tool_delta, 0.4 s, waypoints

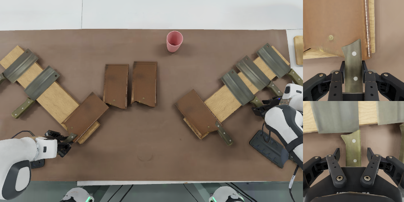R 535 827 75, -7 99 11, 85 0 53, 64. L -401 808 -96, 18 98 1, 68 -11 -72, 32. Camera 860, 0 99 12, 100 0 0

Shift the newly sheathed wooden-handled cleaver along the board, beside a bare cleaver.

R500500499501501500459 L487499508514496500468
